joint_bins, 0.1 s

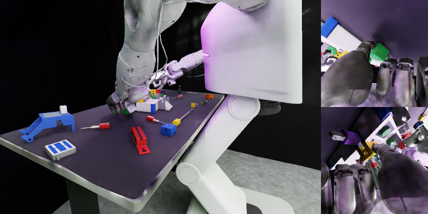R joints 66 -42 4 75 -89 -1 12, 488 -80 75, -13 63 -77, -98 -20 0, 28, tips -39 -76 199, -36 -112 198, -18 -75 99, 1 -78 90, 19 -87 80. L joints 83 -55 -31 87 -73 -24 -11, 471 201 19, 13 -48 -87, 97 24 2, 32, tips -44 76 197, -44 118 198, -17 75 101, 3 76 93, 21 82 84. Camera -30 775 243, 47 -85 -26, -88 -48 0

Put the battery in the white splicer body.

128 128 128 128 128 128 128 52 128 128 128 128 128 128 128 128 128 128 128 128 128 128 128 128 129 128 128 128 128 127 62 128 128 128 128 128 128 128 128 128 128 128 128 128 128 128
